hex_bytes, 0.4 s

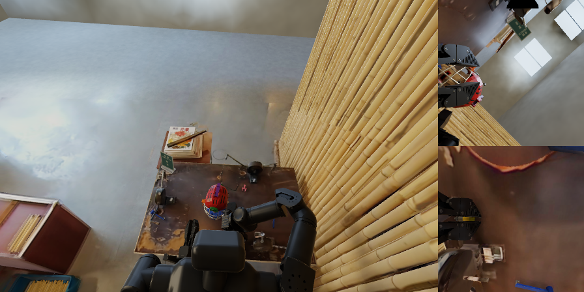R 163 1244 381, 35 93 -10, 93 -36 -7, 7. L -112 1097 423, 11 -12 99, 66 -73 -17, 31. Camera 1261, 2 75 66, 100 -2 0

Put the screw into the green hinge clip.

8098127CA80B7FF800FFF800800800800800800B7C
